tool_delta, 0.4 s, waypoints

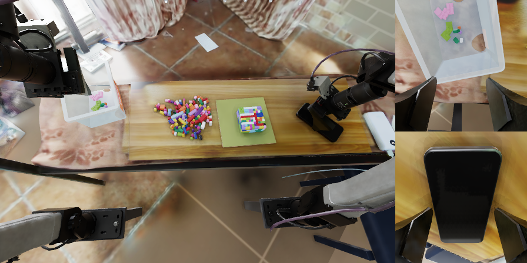R 466 536 268, -16 98 14, 70 1 72, 87. L -323 379 264, -6 86 51, 99 0 11, 70. Camera 557, 2 93 37, 100 -3 0

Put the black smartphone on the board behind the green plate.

R499499503501499500501 L500501497500501500501
